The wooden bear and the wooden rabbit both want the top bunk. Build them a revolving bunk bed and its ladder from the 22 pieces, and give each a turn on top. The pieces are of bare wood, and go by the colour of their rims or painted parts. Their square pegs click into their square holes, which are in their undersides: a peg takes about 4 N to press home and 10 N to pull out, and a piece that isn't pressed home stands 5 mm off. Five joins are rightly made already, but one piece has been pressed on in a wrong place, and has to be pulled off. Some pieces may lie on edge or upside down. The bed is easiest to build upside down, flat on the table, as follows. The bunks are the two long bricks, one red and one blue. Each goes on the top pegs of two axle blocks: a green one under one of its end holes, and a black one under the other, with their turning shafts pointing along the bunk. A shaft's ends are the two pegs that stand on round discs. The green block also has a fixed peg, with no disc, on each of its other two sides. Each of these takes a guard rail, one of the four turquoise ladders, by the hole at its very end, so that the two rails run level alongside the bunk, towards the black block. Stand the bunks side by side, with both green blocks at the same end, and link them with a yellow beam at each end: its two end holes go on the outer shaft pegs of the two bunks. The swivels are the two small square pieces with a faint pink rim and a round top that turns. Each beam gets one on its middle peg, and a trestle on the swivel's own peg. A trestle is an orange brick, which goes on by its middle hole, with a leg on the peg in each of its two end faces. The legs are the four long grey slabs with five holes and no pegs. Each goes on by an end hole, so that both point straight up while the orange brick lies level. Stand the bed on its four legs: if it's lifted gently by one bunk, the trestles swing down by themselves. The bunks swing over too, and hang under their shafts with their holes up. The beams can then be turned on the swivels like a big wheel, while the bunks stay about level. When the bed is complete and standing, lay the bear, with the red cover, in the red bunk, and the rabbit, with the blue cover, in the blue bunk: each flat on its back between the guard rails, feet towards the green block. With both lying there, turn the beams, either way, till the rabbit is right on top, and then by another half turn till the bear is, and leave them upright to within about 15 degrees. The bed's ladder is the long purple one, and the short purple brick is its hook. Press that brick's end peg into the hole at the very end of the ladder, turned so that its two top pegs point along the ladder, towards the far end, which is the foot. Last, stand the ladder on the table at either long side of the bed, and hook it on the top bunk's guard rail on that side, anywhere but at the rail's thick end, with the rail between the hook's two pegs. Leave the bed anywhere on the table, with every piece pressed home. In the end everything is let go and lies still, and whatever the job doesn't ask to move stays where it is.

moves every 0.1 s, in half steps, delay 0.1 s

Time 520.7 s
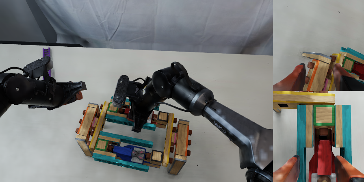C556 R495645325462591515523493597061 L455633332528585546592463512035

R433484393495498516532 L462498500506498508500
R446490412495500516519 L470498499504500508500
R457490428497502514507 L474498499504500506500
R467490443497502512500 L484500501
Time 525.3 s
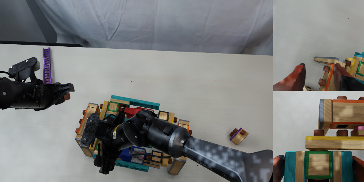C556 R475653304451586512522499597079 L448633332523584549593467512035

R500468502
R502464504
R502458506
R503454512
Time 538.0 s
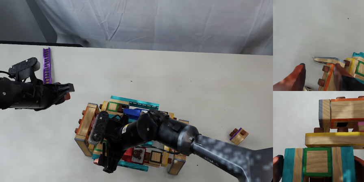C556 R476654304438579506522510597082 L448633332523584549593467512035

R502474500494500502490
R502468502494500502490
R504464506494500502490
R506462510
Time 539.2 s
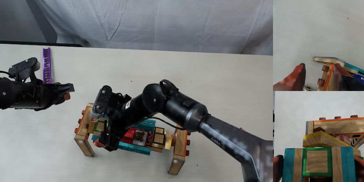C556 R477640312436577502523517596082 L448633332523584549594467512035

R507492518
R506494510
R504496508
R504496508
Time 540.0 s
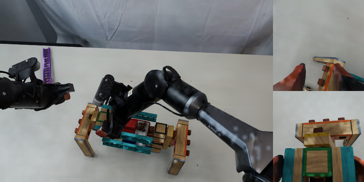C556 R479638318437577501523518596082 L448633332523584549594467512035

R504500508
R504500504
R502500500
hold
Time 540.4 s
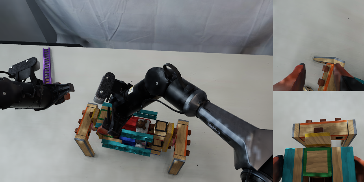C556 R479638320437577501523518596082 L448633332523584549594467512035

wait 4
R500502500
R500504500500500502490
hold
R500502500
R500502500500502502514
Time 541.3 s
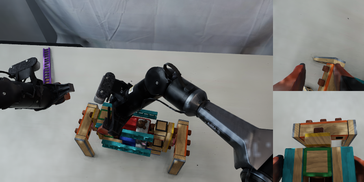C556 R479638319437577500522518596082 L448633332523584549594467512035

R500502500500502502512
R500502500500502502509
R502504500
R504506500
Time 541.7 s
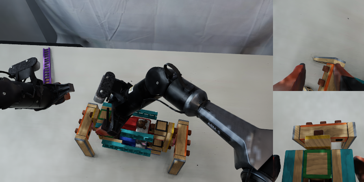C556 R479638320435576501522518596093 L448633332523584549594467512035

R504504500
R508496500 L495518530506498502510
R512488499 L491536562512496501510
R516480499 L478564597520494505505
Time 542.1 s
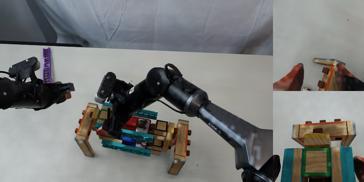C556 R479638320435576501523518596093 L448634334523583551593467512042

R522476497 L469582618524492507500
R528470495 L456594620529490511500
R534464492 L445598617529488515500
R532460493 L429600603531484521500
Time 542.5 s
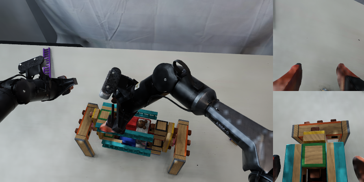C556 R482634321435576503524517596093 L442648352516577562595470512045

R530458493 L416602592531482525500
R522460493 L405600570529482529500
R516462493 L400596555528482533500
R510468494 L409578534524486533500
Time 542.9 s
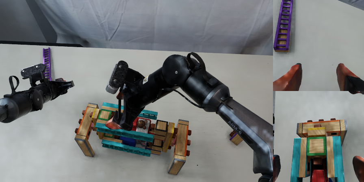C556 R487626320435576502523518596093 L426668367497566575597483519045

R504470496 L419564520519488531500
R502478496 L436546511515490523500
R500484496 L450536504511490520500
R502494496 L466526508507494514500
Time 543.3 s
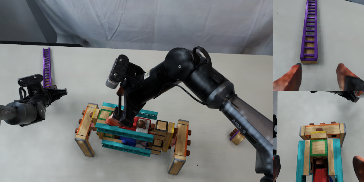C556 R487622320434575502523517596093 L414677370483557580597496523045

R502498496 L476522509502496508500
R502502494 L486516509
R502502496 L494506508
R500502496 L496500508
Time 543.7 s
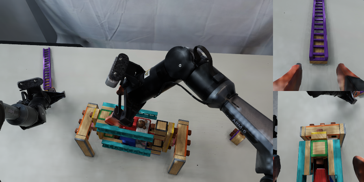C556 R487622320434575502523517596093 L411680370480557580597499525045

R500502496 L498498506
R500502496 L498500506
R500502498 L498500506
L498500504
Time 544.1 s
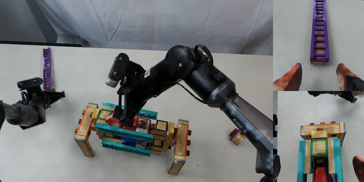C556 R487621320435576502523517596093 L411680370480556580597499525045

hold
R498504500
R498504500
hold
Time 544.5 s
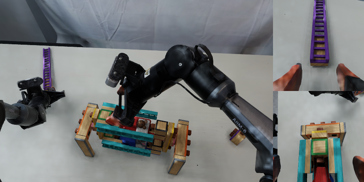C556 R487621320435576502523518596093 L411680371480556581597499525045

hold
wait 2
L497508514
L495516526500498502500
L493520530
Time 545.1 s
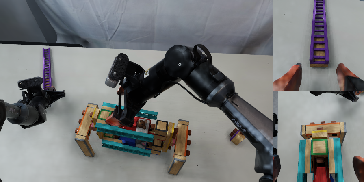C556 R487621320436576501523518596093 L411681372480556581597499525045

L495514518
L495512514
L495510514
L495510514
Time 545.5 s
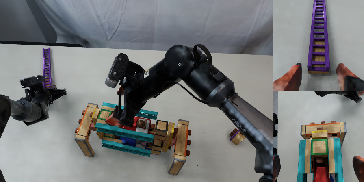C556 R487622320436576501523518596093 L410684376479556581597500525045

L497510514
L497510512
L499510512
L500508510
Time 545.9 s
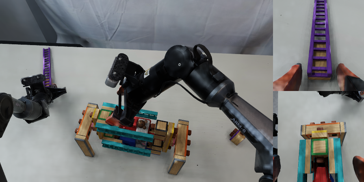C556 R487622320436576501523518596093 L409685378479555581597500526045

L500506506
L502504502
L502502498
hold
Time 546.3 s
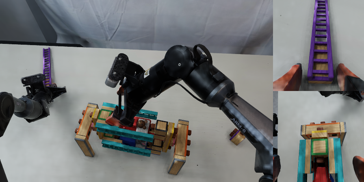C556 R487622320436576501523518596093 L409686379478555581596500526045

L502502498500502500460
L502502498500502500460
L502500498500502500469
L502500498500502500469
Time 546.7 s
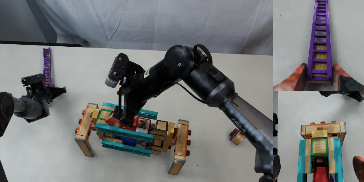C556 R487622320436576501523518596093 L409686379478555581597500526031

L502500498500500500469
hold
hold
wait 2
R505492514498514498464 L502486498
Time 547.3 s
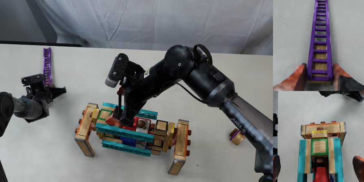C556 R487622320436576501523518596093 L409686379479555581597500525031

R509482530492528498464 L502470498
R518468549486550501478 L521454511502510502490
R523462563482564503500 L539442522504518504490
R531460573480572505500 L572440537506530508490
